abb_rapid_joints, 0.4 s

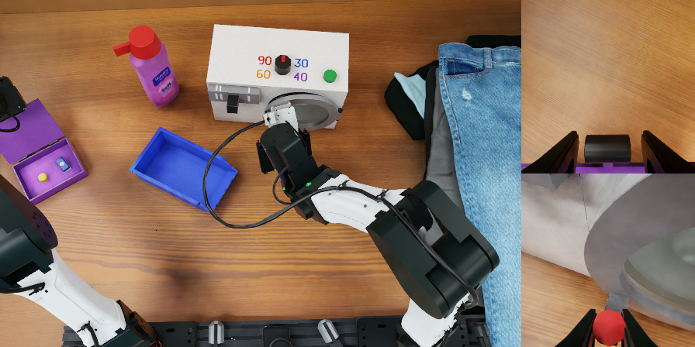R joints 38 109 50 20 18 15, 403 -7 65, 78 20 -59, 24 -97 0, 16. L joints 31 119 94 -32 0 1, 450 529 118, 48 28 -83, 51 -86 0, 39. Camera 28 28 894, 33 -1 -95, -2 -100 0
T_ROB_R: MoveAbsJ [38.3,109.2,50.3,20.0,18.5,14.8], vmax, fine, tool0;
T_ROB_R: g_MoveTo 15.9;
T_ROB_L: MoveAbsJ [31.2,119.1,94.4,-31.8,0.3,1.2], vmax, fine, tool0;
T_ROB_L: g_MoveTo 39.2;

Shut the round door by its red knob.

T_ROB_R: MoveAbsJ [37.5,111.1,53.3,18.7,18.7,14.5], vmax, fine, tool0;
T_ROB_R: g_MoveTo 0.0;
T_ROB_L: g_MoveTo 40.2;
